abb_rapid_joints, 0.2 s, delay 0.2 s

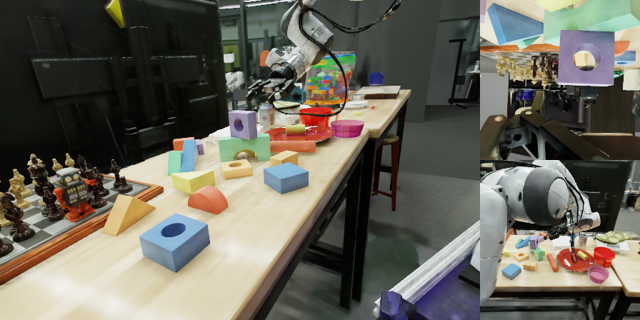R joints -7 26 -5 -95 59 85 -132, 596 116 171, -18 89 -42, -97 -22 -4, 88. Camera -58 580 261, 81 -48 -33, -53 -84 -8
MoveAbsJ [-6.5,26.3,-5.4,-95.4,58.9,84.5,-132.0], vmax, fine, tool0;
g_MoveTo 87.6;

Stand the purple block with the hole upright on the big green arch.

MoveAbsJ [-6.8,27.2,-5.6,-93.6,57.2,82.3,-129.9], vmax, fine, tool0;
g_MoveTo 88.0;
